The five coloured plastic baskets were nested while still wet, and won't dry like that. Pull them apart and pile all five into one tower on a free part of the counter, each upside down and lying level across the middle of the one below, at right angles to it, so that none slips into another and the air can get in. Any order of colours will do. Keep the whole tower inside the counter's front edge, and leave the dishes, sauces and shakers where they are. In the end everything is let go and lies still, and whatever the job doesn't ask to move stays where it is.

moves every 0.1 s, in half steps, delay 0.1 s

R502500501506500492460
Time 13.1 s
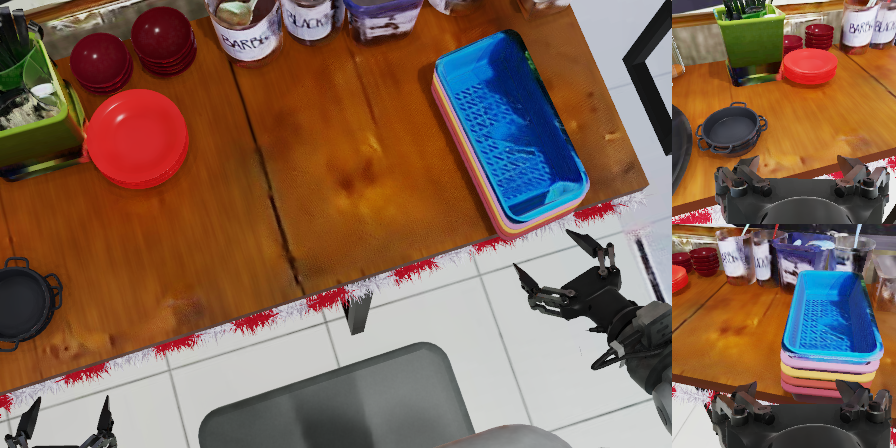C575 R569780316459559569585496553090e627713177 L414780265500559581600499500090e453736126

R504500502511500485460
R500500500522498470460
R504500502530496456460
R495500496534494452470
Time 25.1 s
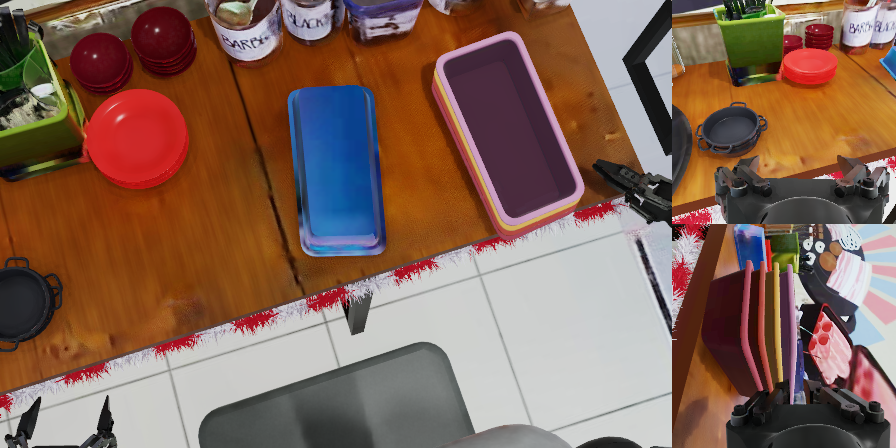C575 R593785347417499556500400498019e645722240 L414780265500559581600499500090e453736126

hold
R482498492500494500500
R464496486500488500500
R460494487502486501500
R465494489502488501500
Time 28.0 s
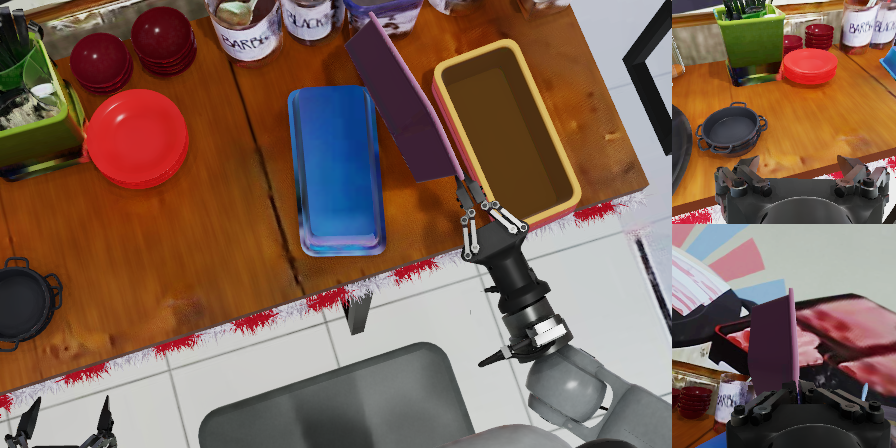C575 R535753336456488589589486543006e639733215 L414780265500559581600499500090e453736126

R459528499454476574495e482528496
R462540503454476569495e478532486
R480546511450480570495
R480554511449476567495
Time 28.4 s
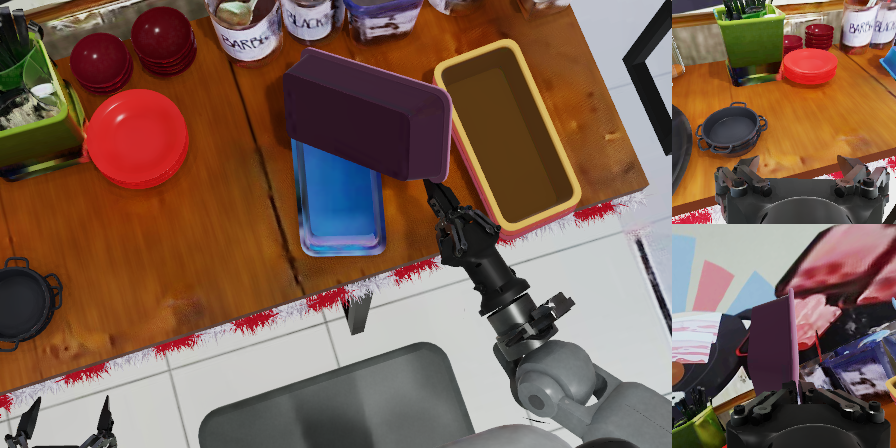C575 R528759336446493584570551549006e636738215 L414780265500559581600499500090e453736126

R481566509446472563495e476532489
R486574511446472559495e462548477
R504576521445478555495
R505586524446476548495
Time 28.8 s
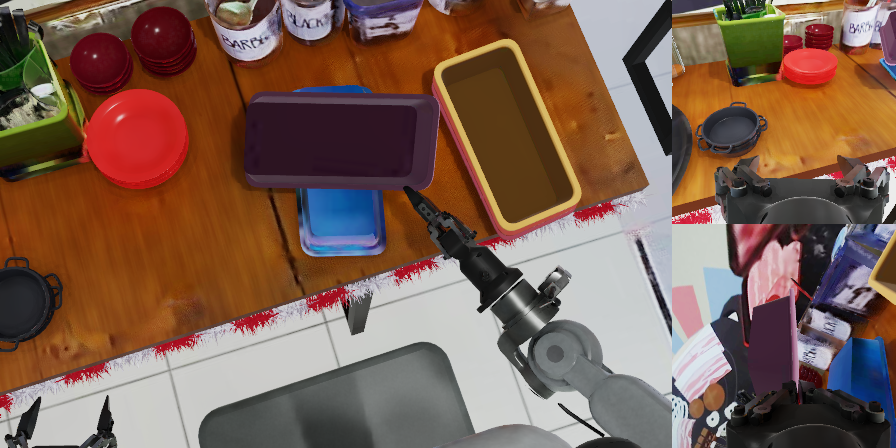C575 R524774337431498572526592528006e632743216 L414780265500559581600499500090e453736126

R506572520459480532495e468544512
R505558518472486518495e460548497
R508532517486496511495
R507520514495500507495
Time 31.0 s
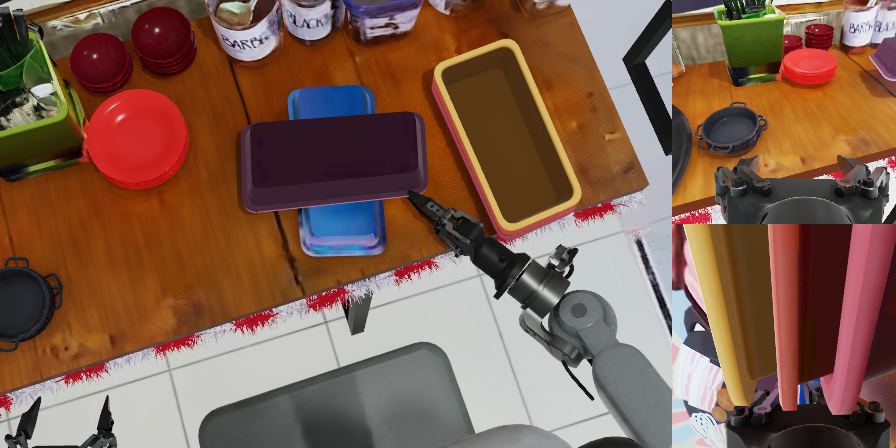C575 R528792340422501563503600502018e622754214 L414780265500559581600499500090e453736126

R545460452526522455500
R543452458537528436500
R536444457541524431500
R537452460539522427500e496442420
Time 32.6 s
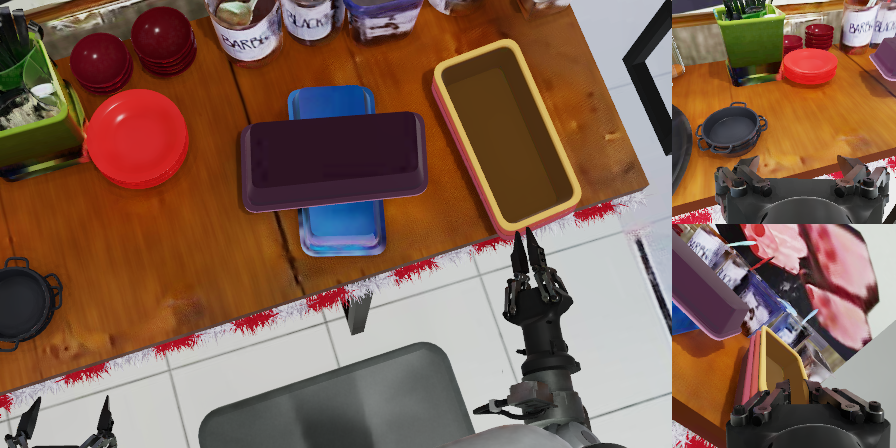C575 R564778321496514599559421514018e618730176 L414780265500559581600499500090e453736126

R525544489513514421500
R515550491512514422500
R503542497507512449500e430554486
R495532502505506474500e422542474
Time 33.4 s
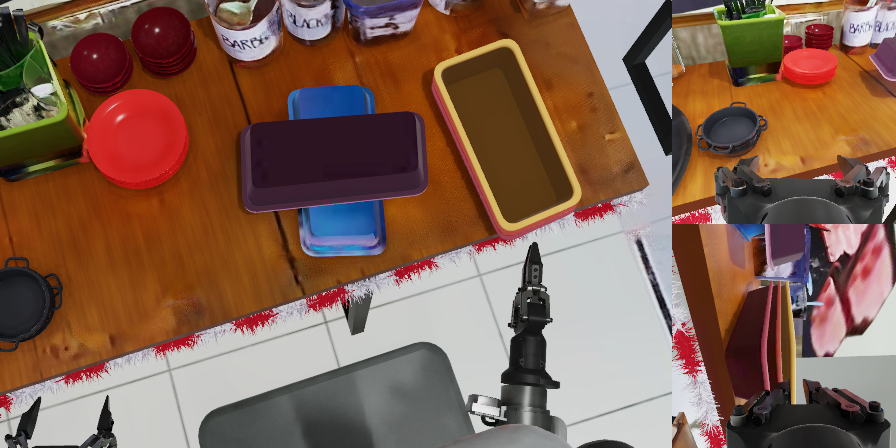C575 R570789319513499599498400499018e602744174 L414780265500559581600499500090e453736126

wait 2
R496500520
R487500538
R484494541e465534509
R485496533e460528502
R497500521
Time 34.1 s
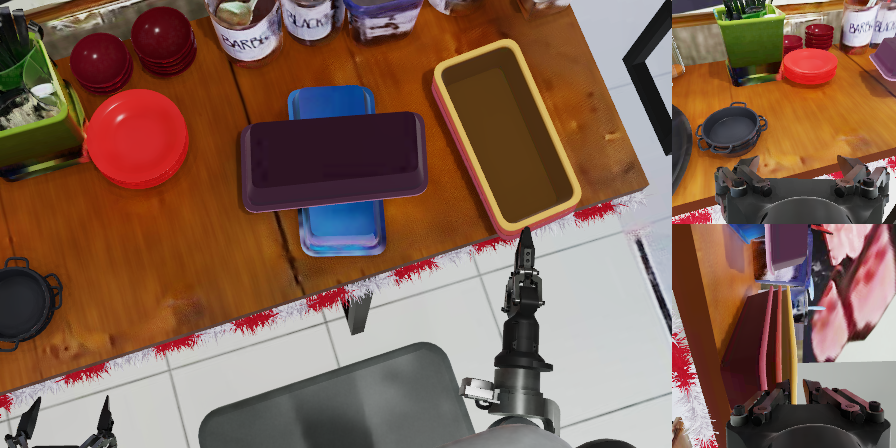C575 R568789325512499599498400500018e600748176 L414780265500559581600499500090e453736126

R495498515
R497498507500500500482
R498498504500500500482e485504495
R499500502500500500491e484502493
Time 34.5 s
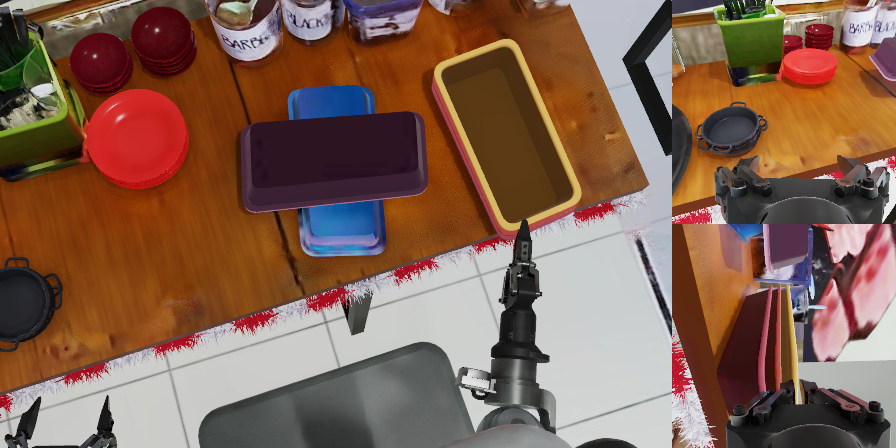C575 R567789328513499599498400500008e597750177 L414780265500559581600499500090e453736126

R500500500502500501495
R500488500502500501495
R500476500500500500495
R498440499
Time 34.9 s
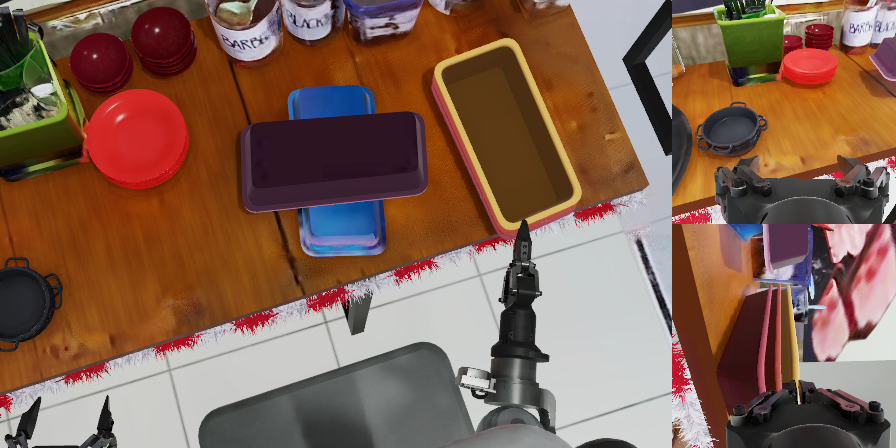C575 R568789328513500599498400500006e595750176 L414780265500559581600499500090e453736126

R498410499
R482398496504484535495
R467404494507468569495
R467420490503466578495
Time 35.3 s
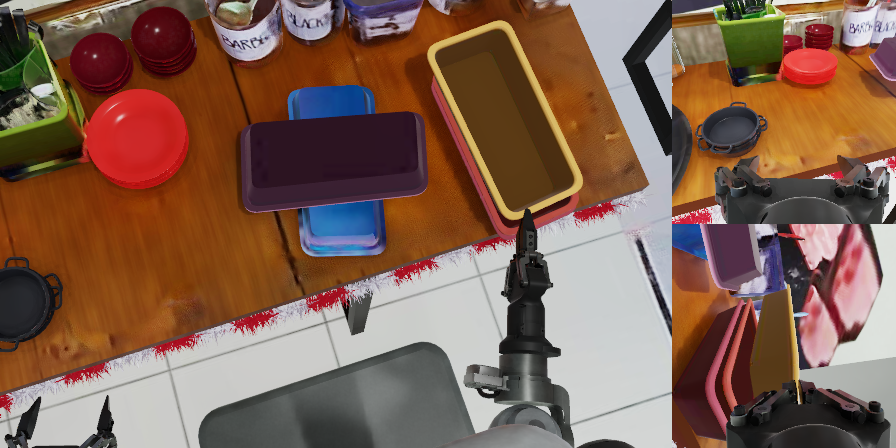C575 R564773328505501600518402500006e601744173 L414780265500559581600499500090e453736126

R464438488498468580495e575440509
R455456487491470584495e573450519
R446464489487470584495
R446472489481474583495
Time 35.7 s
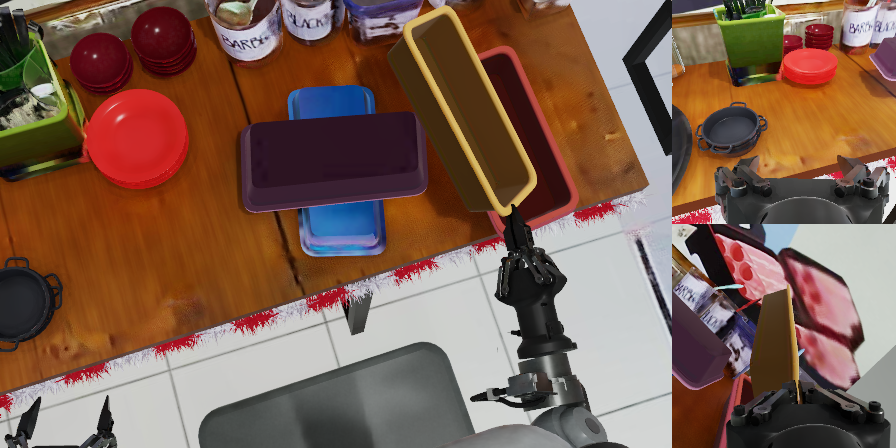C575 R554762325482501598572432514006e613733174 L414780265500559581600499500090e453736126

R446476489478474584495
R442484488474476585495
R442490488471480581495
R436494487468482582495
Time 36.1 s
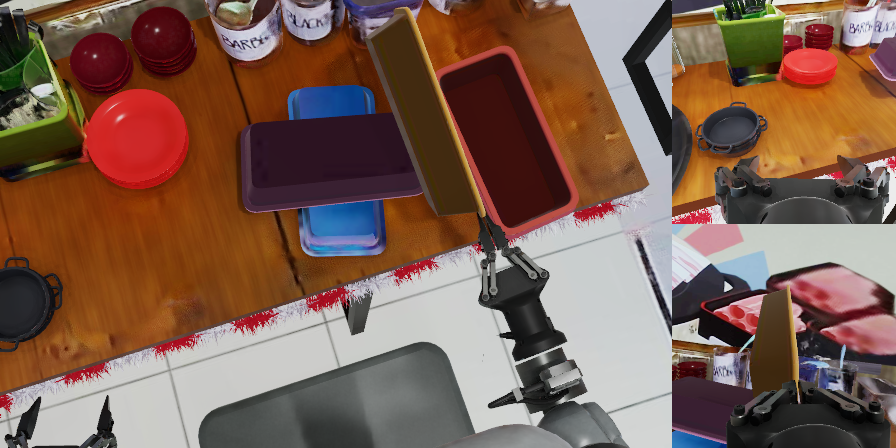C575 R543758323464503593593493536006e619730178 L414780265500559581600499500090e453736126

R432500490465482583495
R432506492462484582495
R433514492461486579495
R431524493459488578495e467550505
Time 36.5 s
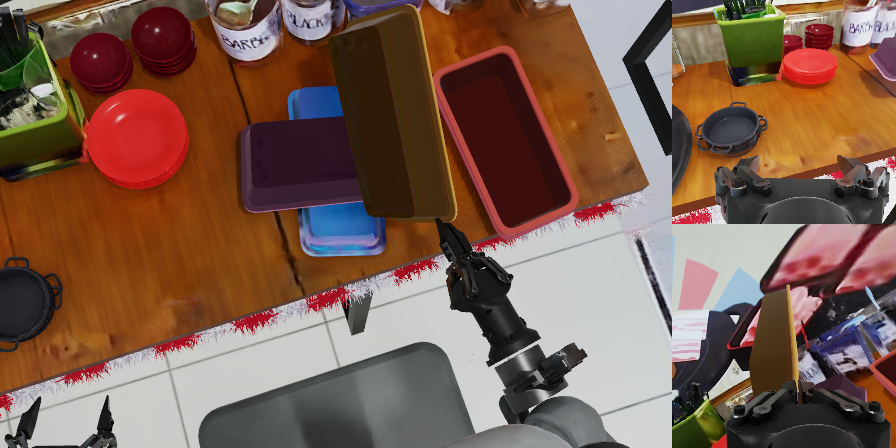C575 R531758321452503588572558538006e622734184 L414780265500559581600499500090e453736126

R432532496457490577495e443560490
R436540500455498576495
R437552503456500575495
R448552503469502554495
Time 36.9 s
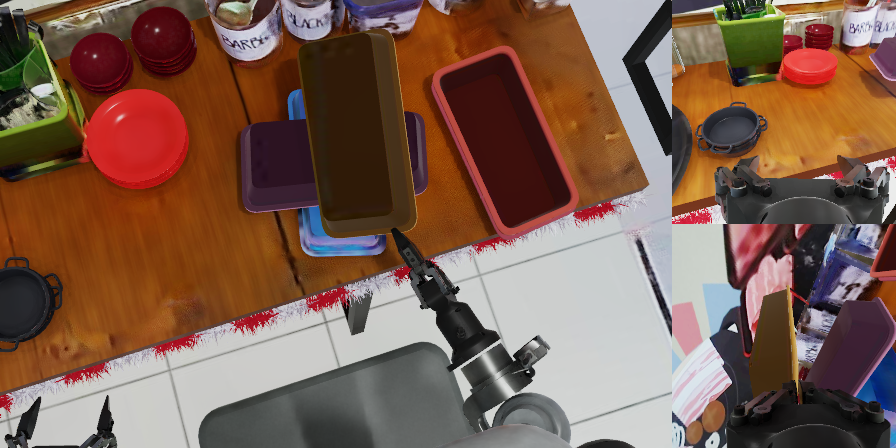C575 R517767320445502584525596514006e614744184 L414780265500559581600499500090e453736126

R466546507480504535495e432540485
R481530505488502521495e448524484
R495520507494504508495
R500508504
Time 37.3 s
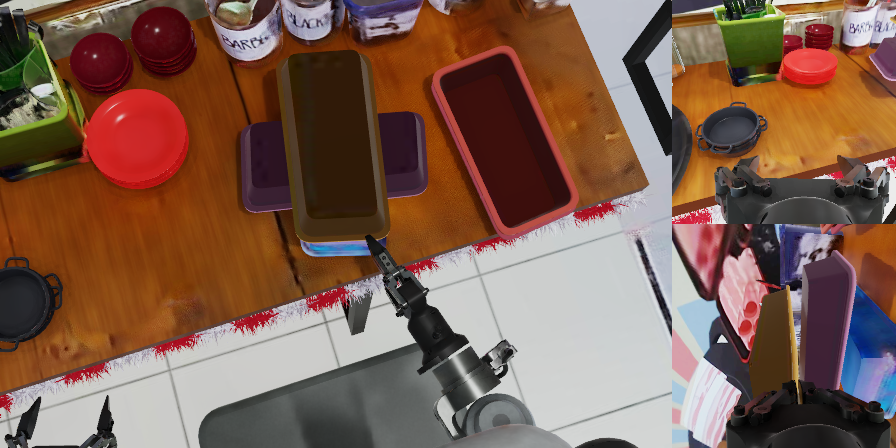C575 R511775320445501584502600501006e603751182 L414780265500559581600499500090e453736126

hold
hold
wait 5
R503510503
R504520506
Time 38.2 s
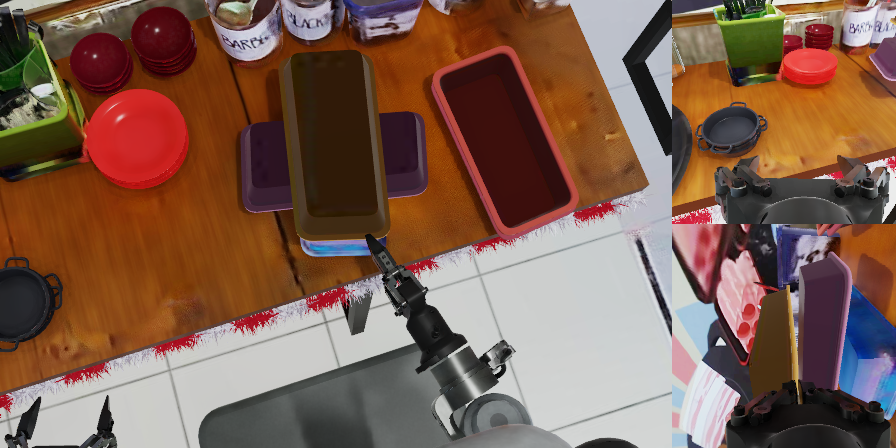C575 R511776321446501584502600500006e602752182 L414780265500559581600499500090e453736126

R502520505
R501512503
R502504501502500501514
R502500501502500501513
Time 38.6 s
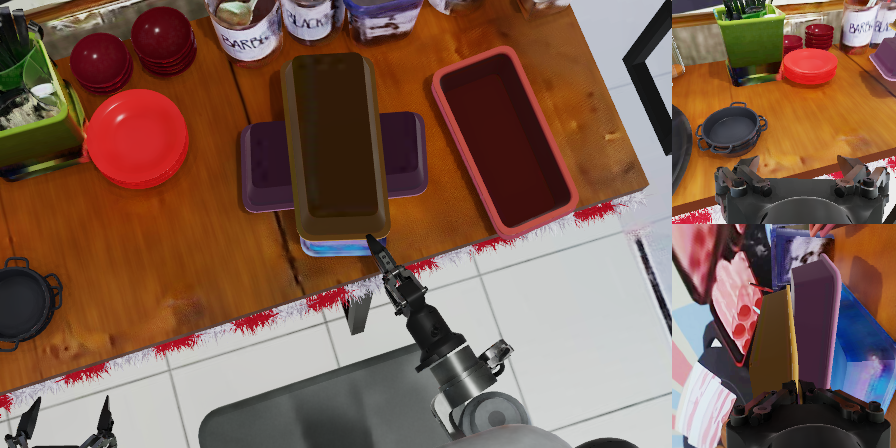C575 R512779321446501584502600500007e602753183 L414780265500559581600499500090e453736126

R500500500500500500510
hold
R507502490500496500500
R511502481500494500500
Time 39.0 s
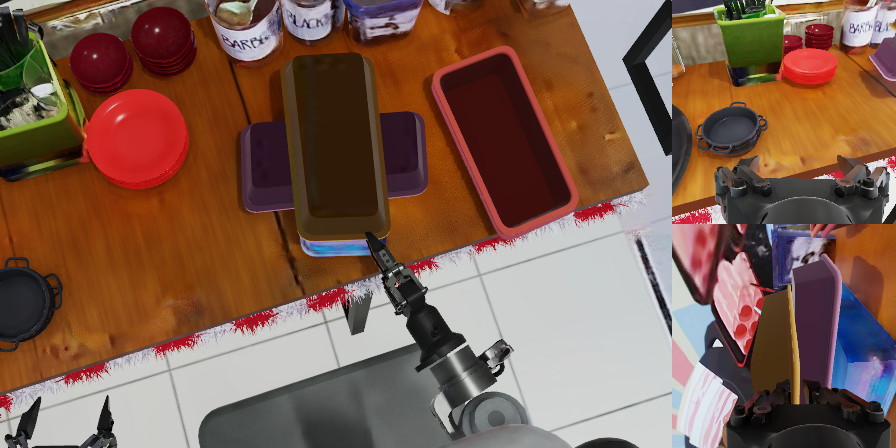C575 R512779321446500584501600501017e603752183 L414780265500559581600499500090e453736126

R540504465499490497500
R560504452498488499500
R598518467497490497500e556432481
R621530483498492495500e554436491
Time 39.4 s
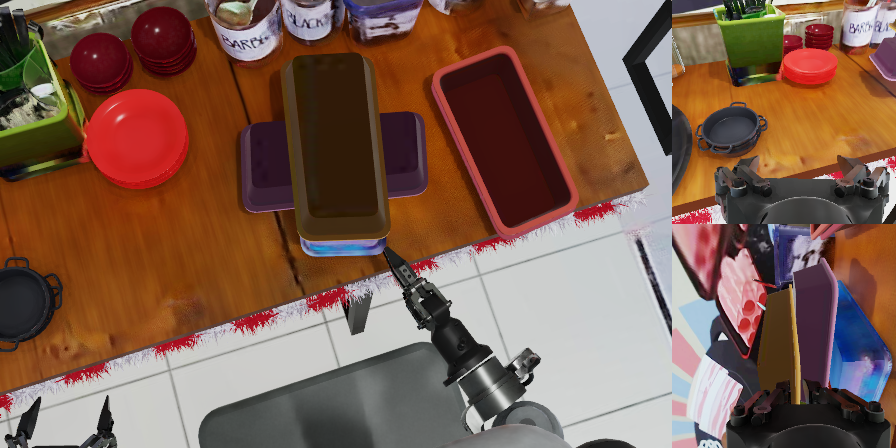C575 R520778315440499580500600501017e611744181 L414780265500559581600499500090e453736126

R640534500499494493500
R634536504498492495500
R633532511500490496500
R633532515500490496500
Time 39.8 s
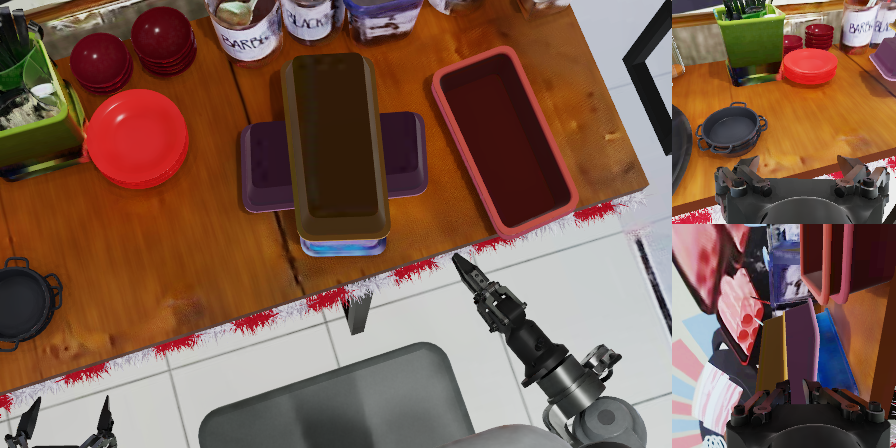C575 R545783315435500576500600500017e622734183 L414780265500559581600499500090e453736126

R634532522501490494500e554472550
R633530526500490496500
R620524531500492496500
R606518538500492496500e557474584
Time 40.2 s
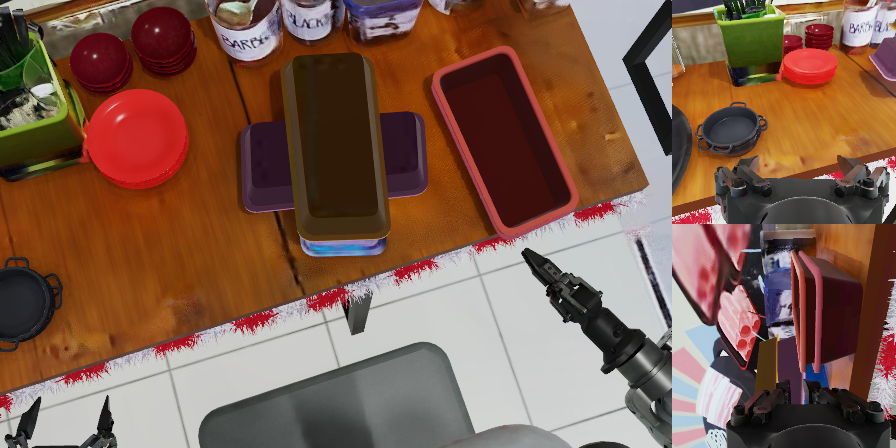C575 R571788318430500571500600500017e632729193 L414780265500559581600499500090e453736126

R565510531501494498500e550470579
R529512519499494497500
R506508507
R503502503e509492515
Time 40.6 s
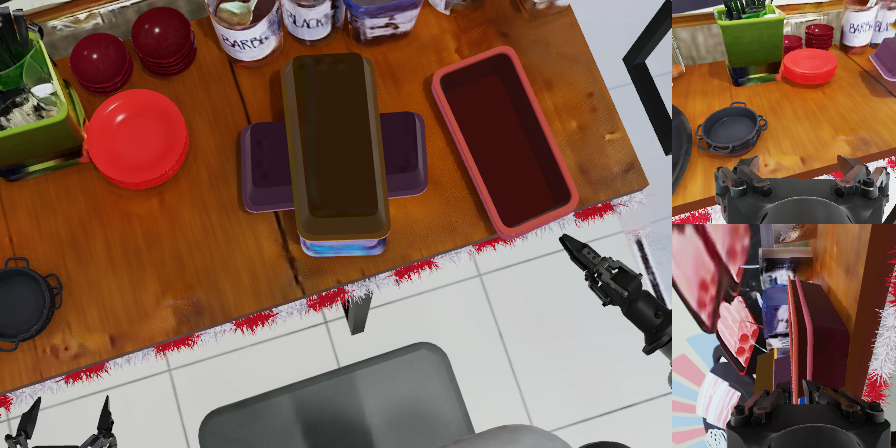C575 R583790323428500569501600501017e639726205 L414780265500559581600499500090e453736126

Re509490510
hold
hold
hold
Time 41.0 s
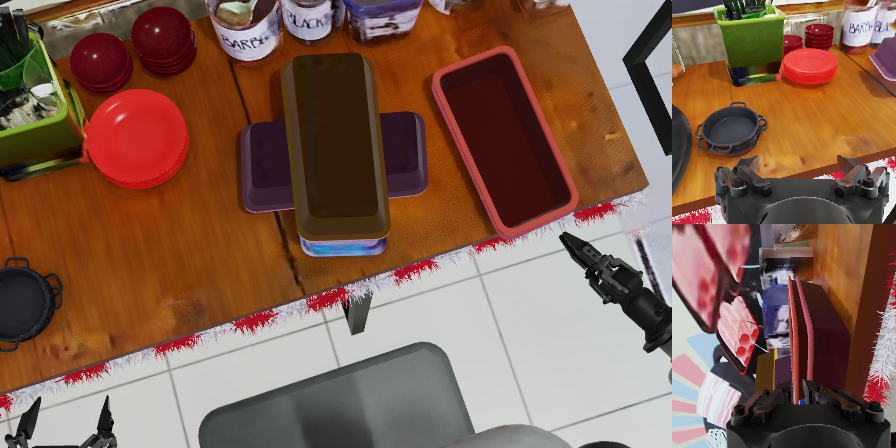C575 R583790324428500569501600501017e640725207 L414780265500559581600499500090e453736126

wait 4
R494500519
R486498537
R483494543e513498541
R485494535e516492542
R486500522501500498500
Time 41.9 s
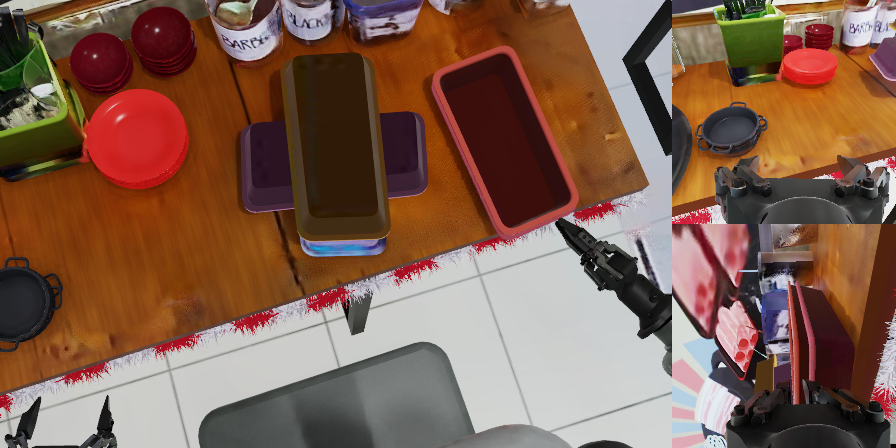C575 R581790330428500570501600501017e641726211 L414780265500559581600499500090e453736126

R491500516
R492496508500500500482e510488522
R496496505500500500482e513482525
R492500499500496500491
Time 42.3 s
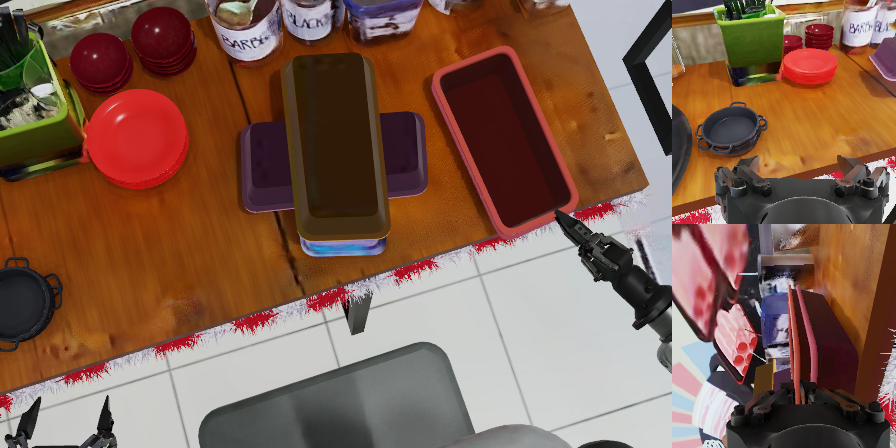C575 R580790333429501571502600501008e643724215 L414780265500559581600499500090e453736126

R495500498499498502495
R497488501500500500495
R497478501500500500495e512472512
R498444499e520444509
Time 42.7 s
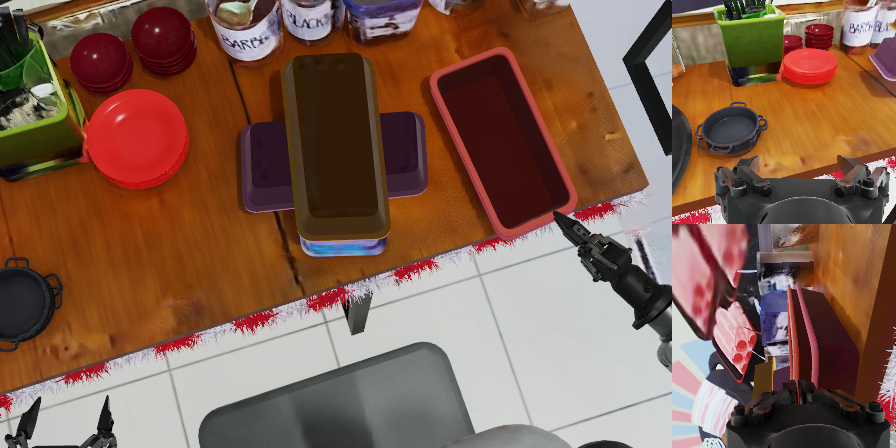C575 R580789332429501570502600500006e644721216 L414780265500559581600499500090e453736126

R496416498
R477410512522502475495
R461416524543508451495
R448424528552506442495
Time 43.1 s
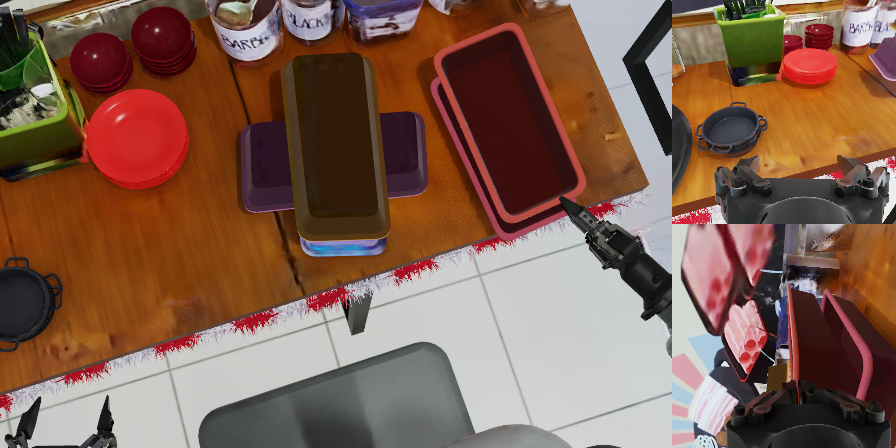C575 R578775335431503572516598511006e647711215 L414780265500559581600499500090e453736126

R448438529555504439495
R445446530556500437495e497506497
R443452530557498435495e502506510
R445450530560496434495
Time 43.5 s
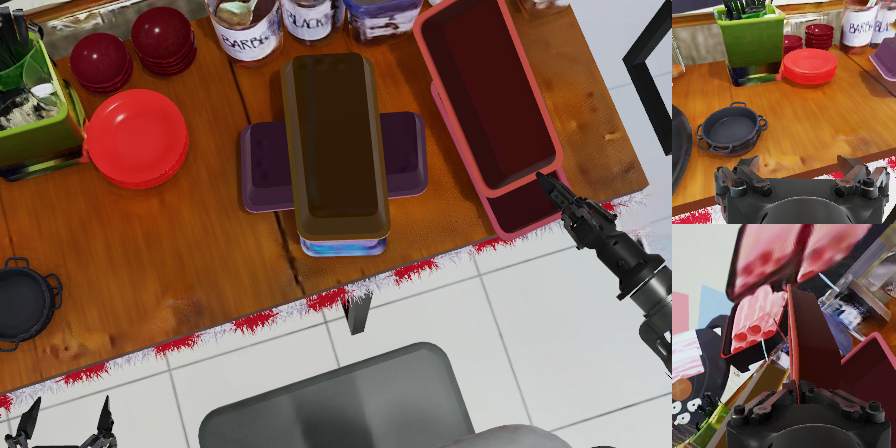C575 R567765340435507575558568545006e646710212 L414780265500559581600499500090e453736126

R440456526558492434495
R440462526560488434495
R441468524559486436495
R442472522561482437495e500520539
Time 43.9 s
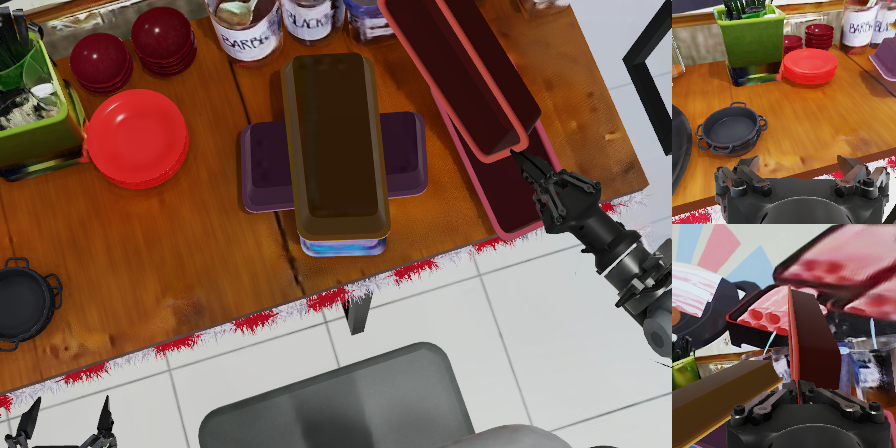C575 R556759345434507575575507565006e648709220 L414780265500559581600499500090e453736126

R441472520562480438495e498528534
R452478525565482441495
R453482523566478444495
R454490521569474447495
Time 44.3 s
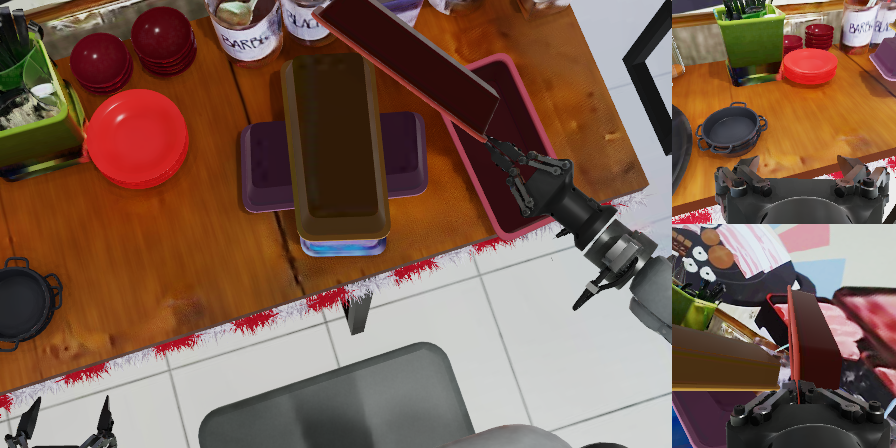C575 R545757347427506568554444563006e648713228 L414780265500559581600499500090e453736126

R454492519573472449495
R458504516572468455495e489524569
R460506515574466461495e486530572
R475518517565468472495
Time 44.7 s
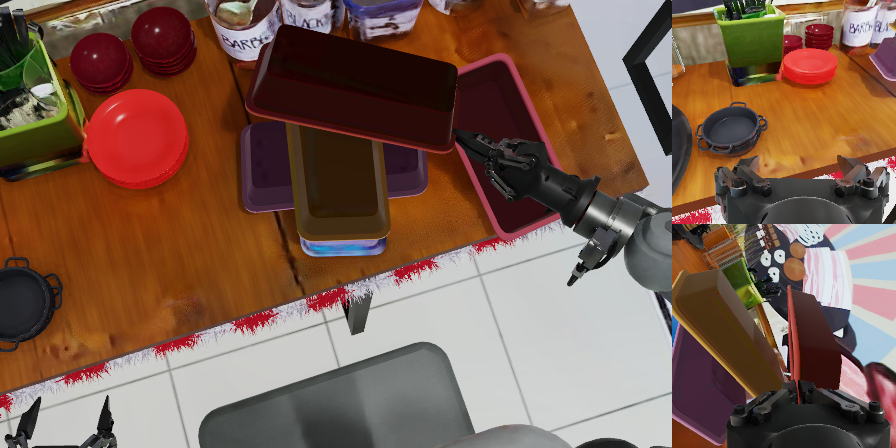C575 R536760349415503552515405529006e647717241 L414780265500559581600499500090e453736126

R479520513554470482495
R492516518532484492495
R496506518513496501495
R498500510
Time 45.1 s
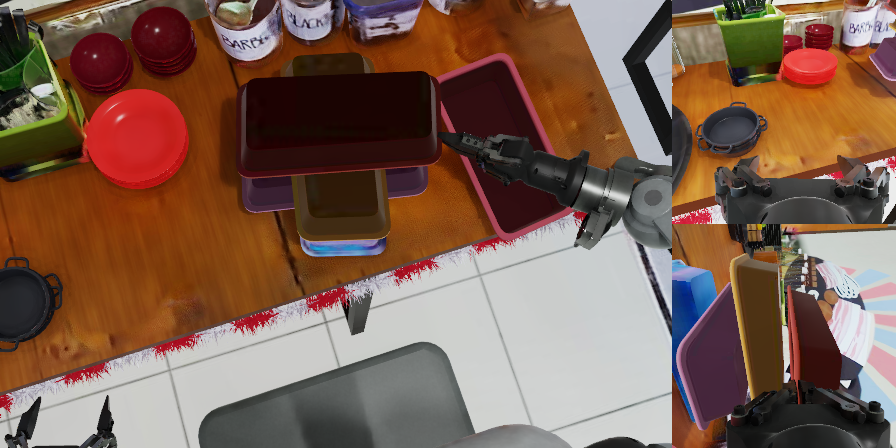C575 R533765350407500536499400499006e642727249 L414780265500559581600499500090e453736126

R498498504
R499494502
R499494502
R499496502
R499496502
R499496502
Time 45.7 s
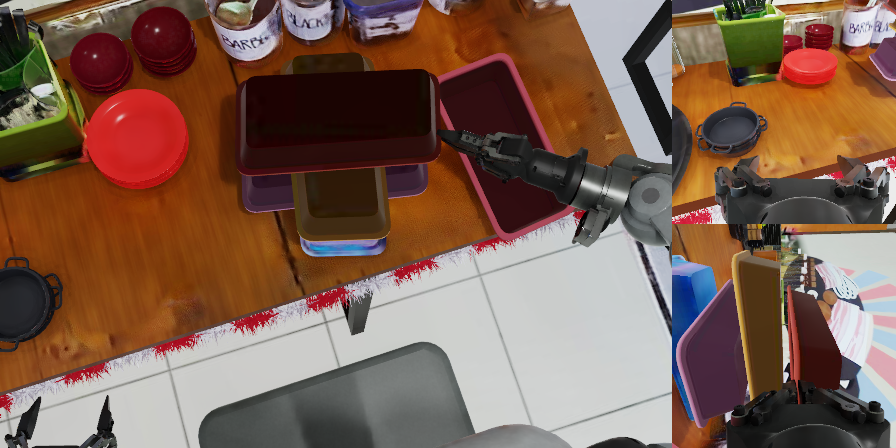C575 R533766351407499536500400498006e641729249 L414780265500559581600499500090e453736126

hold
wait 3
R497510492
R496522485500498500495
R497524488
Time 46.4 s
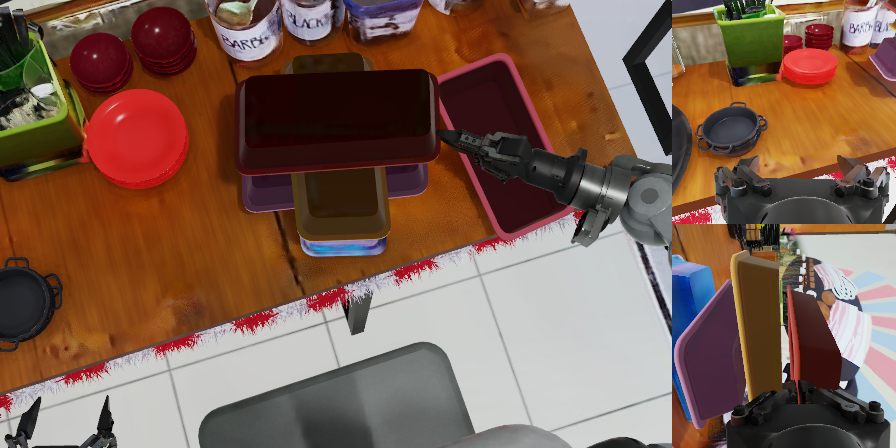C575 R532766350407499536500400497006e641729249 L414780265500559581600499500090e453736126

R499516497
R499502502500500500514
R500500500500500500513
R500500500500500500510
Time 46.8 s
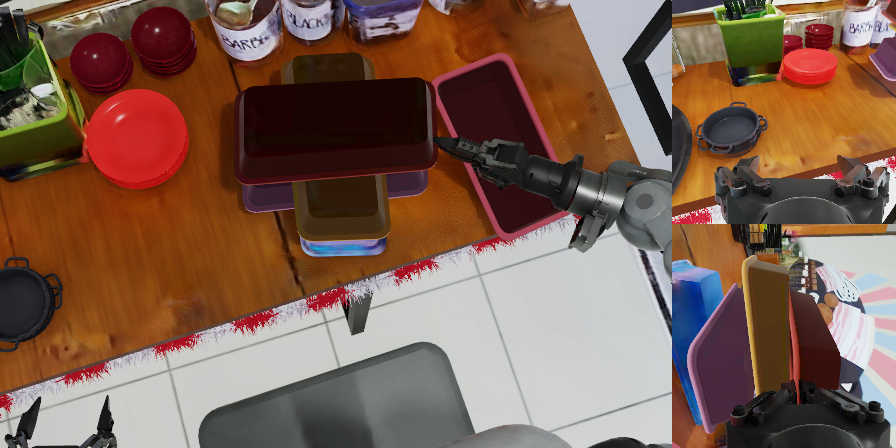C575 R532769349407499535500400498011e640731248 L414780265500559581600499500090e453736126

hold
R511502496
R521502492
R549508482486506502500
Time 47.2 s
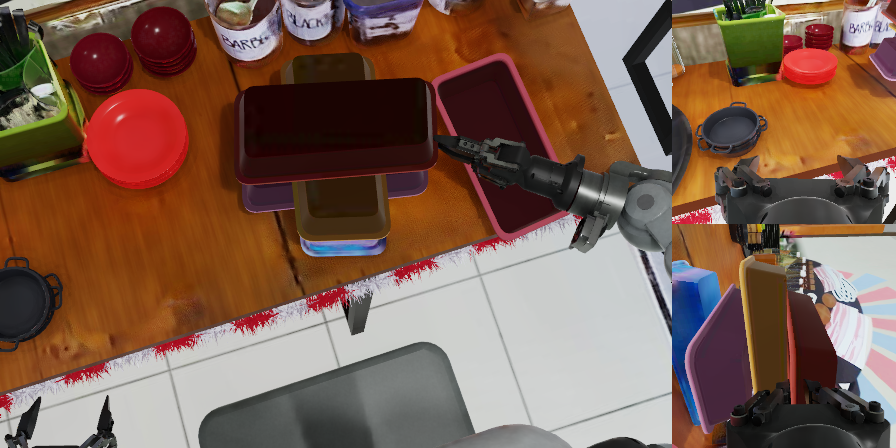C575 R533768349407498535501400498017e641729247 L414780265500559581600499500090e453736126

R572510475473514506500
R584526458457534514500
R586538448445550521500
R580558422451560522500e517442378
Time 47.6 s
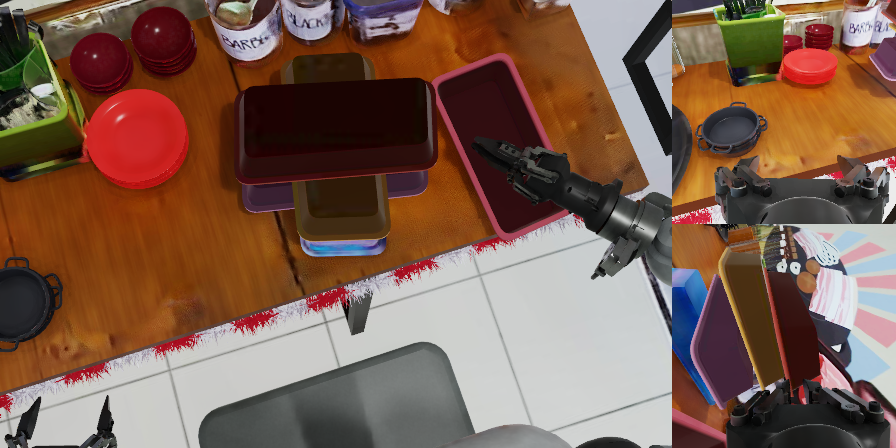C575 R548767346416497554514402517017e646718238 L414780265500559581600499500090e453736126

R583558416463572519500e495480347
R574558412480576511500
R568554416496580500500
R547564418505578485500
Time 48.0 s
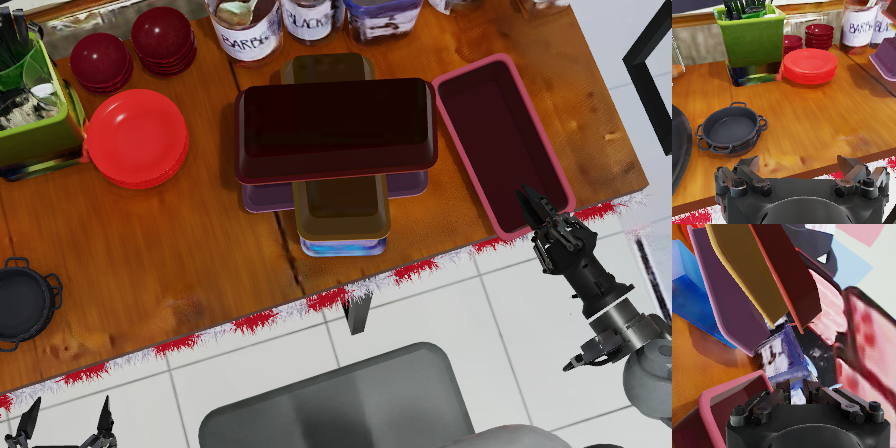C575 R565778333454504589533408521017e643717211 L414780265500559581600499500090e453736126

R531568424510574472500
R510568443511560461500
R497576457508550453500e348618413
R490554478504530467500e373584435
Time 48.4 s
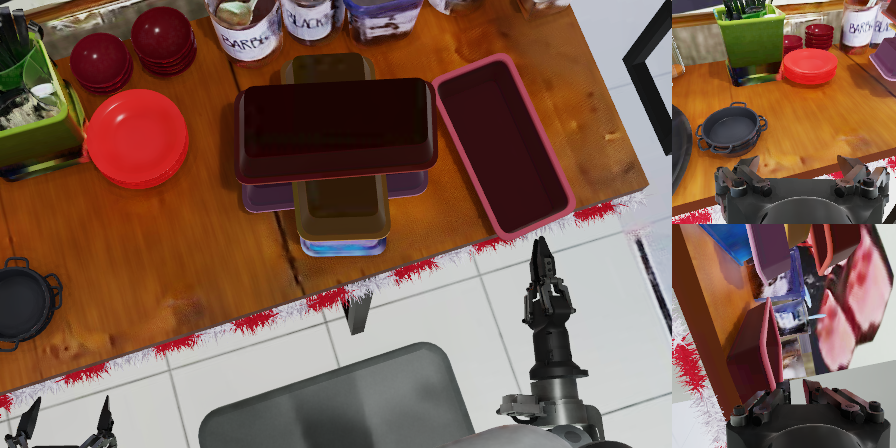C575 R572792321501501600511401501017e624736189 L414780265500559581600499500090e453736126

R493542490498518484500
R498514499501508492500
R497506501e482508492
Re489500491
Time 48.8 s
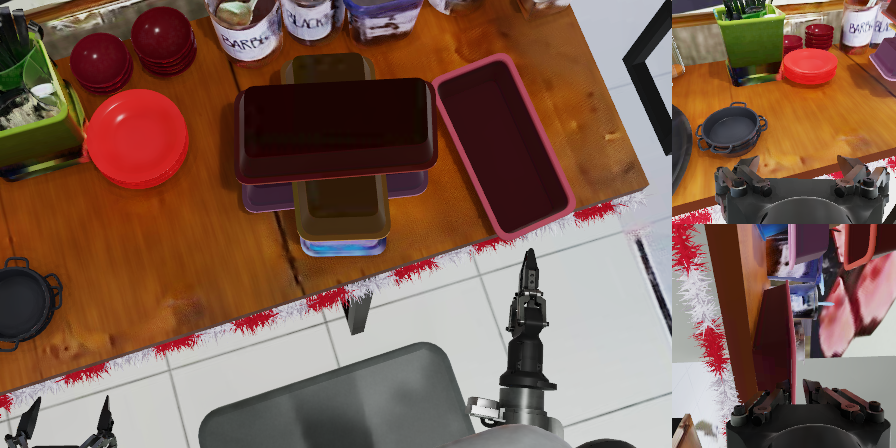C575 R571798319512499599499400499017e609746182 L414780265500559581600499500090e453736126

R504502500
R503504499
R503504499
hold
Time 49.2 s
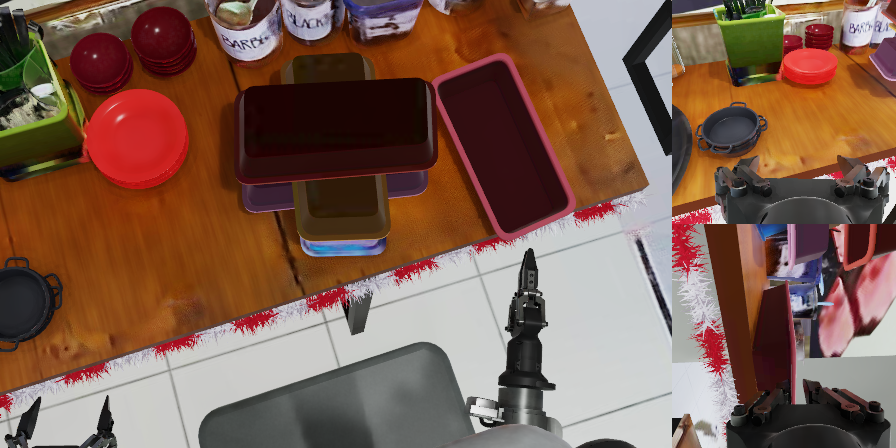C575 R571798319512499599499400499017e608747181 L414780265500559581600499500090e453736126

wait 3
R493498516
R485496533
R483492538e465526500
R484492537e454524491
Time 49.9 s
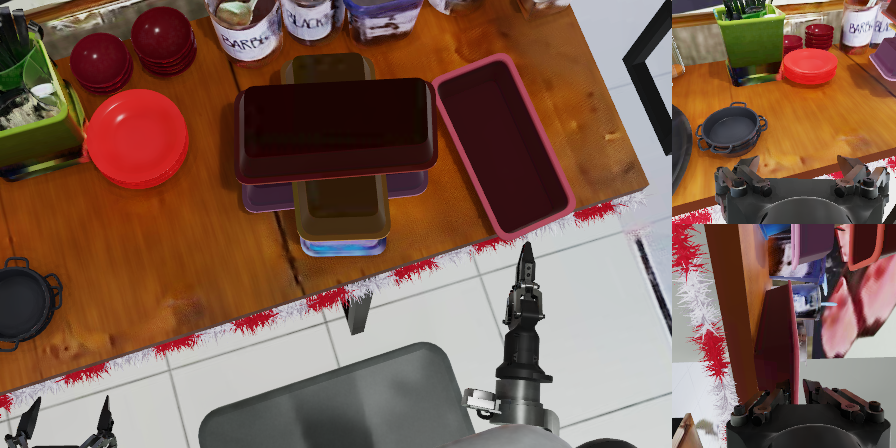C575 R569799323512499599498400500017e606749182 L414780265500559581600499500090e453736126

R497496523
R497496516
R498498510500500500482e467506485
R500498504500500500482e463504479
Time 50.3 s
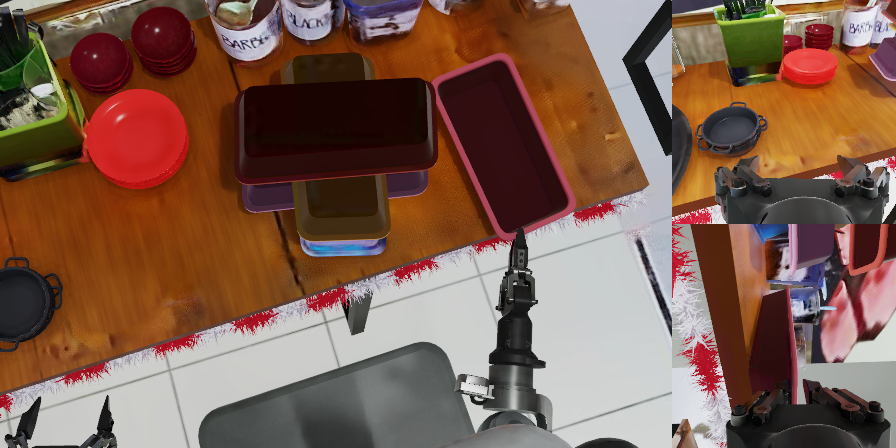C575 R567798327511499599498400499014e601752181 L414780265500559581600499500090e453736126

R507500499499502502491
R503500499500500500495
R502488501500500500495
R500476500500500500495e492492488
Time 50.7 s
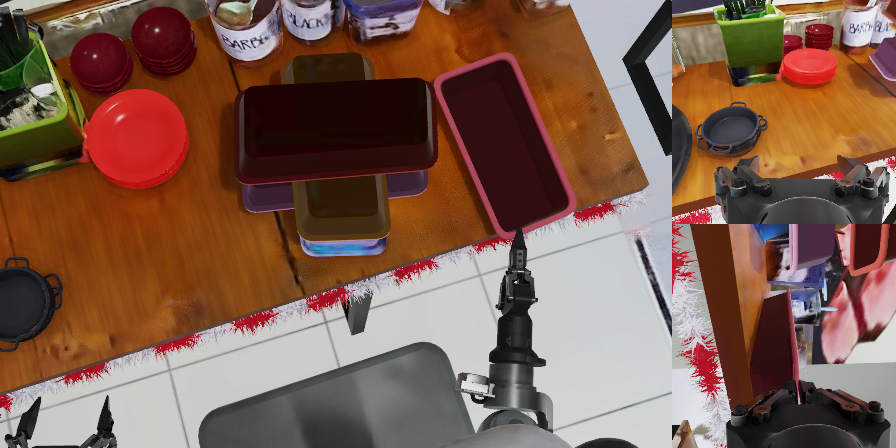C575 R568798327511500599499400500006e597752179 L414780265500559581600499500090e453736126

R504440506504498511495e503484484
R510412511510496522495
R513384521515492540495
R512374527518488554495
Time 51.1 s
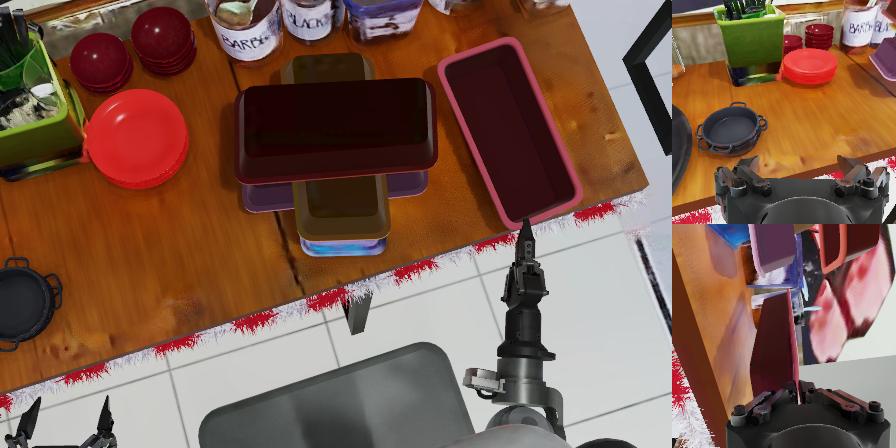C575 R568786329509498600512401497006e599749177 L414780265500559581600499500090e453736126

R508368527520484564495e563472517
R502372525520480568495e569474526
R482380525519472572495
R481386522514472576495
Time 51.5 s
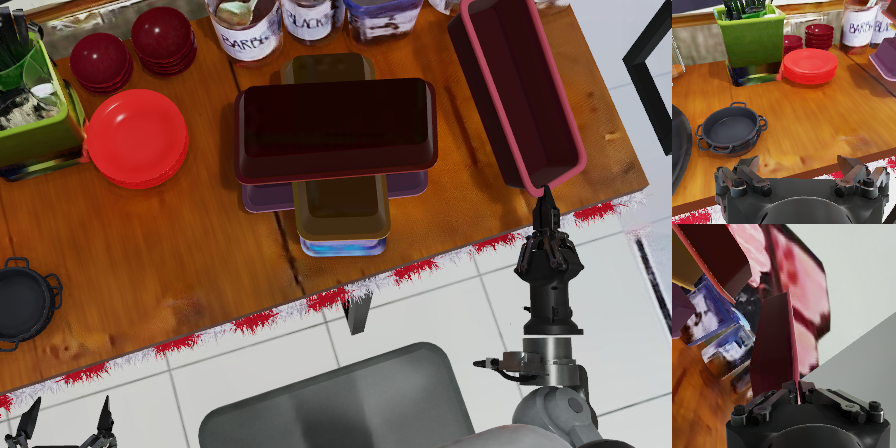C575 R568762334500488599559420490006e608744179 L414780265500559581600499500090e453736126

R475400517508470580495
R468406514507468584495e538490528
R457418509501464586495e545490533
R447426507498460584495
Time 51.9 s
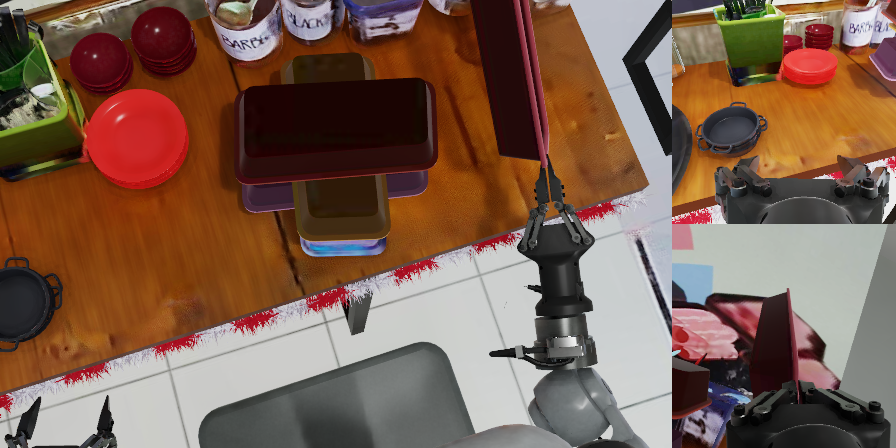C575 R562742337489480597596471505006e614742183 L414780265500559581600499500090e453736126

R439438499491460584495
R432448496488460582495
R420464489482458581495
R413476484477458582495e511508525
